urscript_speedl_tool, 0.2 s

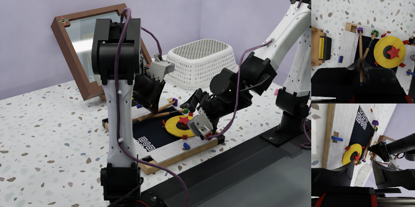R 95 553 872, -76 59 27, -55 -81 20, 59. L -5 594 977, 50 71 49, 71 -2 -70, 9. Camera 654, 0 51 86, 100 0 0

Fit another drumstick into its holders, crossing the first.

speedl(in_tool([0.000, 0.000, 0.000, 0.00, 0.00, 0.00]), a=5) # right
rq_move(77) # right
speedl(in_tool([-0.005, 0.009, -0.014, -0.02, -0.04, -0.03]), a=5) # left
rq_move(190) # left
